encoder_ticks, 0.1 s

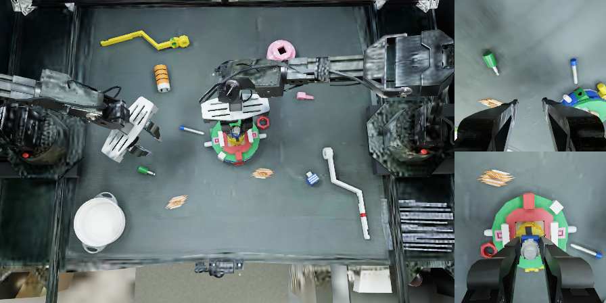R joints -8 23 -3 13 72 73, 3 -25 97, -22 -3 -98, -11 99 0, 22. L joints -2 -17 49 -7 39 -142, -32 175 105, -10 -32 -94, 82 -56 11, 27. Camera -264 -1 990, 24 0 -97, -1 -100 0
1959,2310,2017,2198,2868,2874,22,2022,1853,2608,1965,2492,435,27

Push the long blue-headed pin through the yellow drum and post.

1955,2315,2021,2193,2869,2871,0,2098,1895,2626,1926,2439,414,28
